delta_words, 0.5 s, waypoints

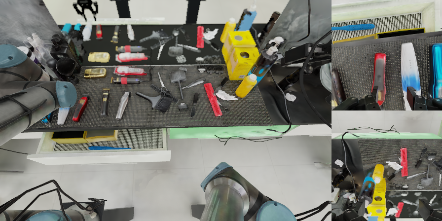R 358 326 328, -1 87 50, -100 1 -3, 88. L -441 650 404, 0 99 14, -100 -1 10, 52. Camera 747, 1 87 48, 100 -1 0

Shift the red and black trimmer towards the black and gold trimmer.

L right 32 up 7 away 8 tipnear 8 cw 4 open 1
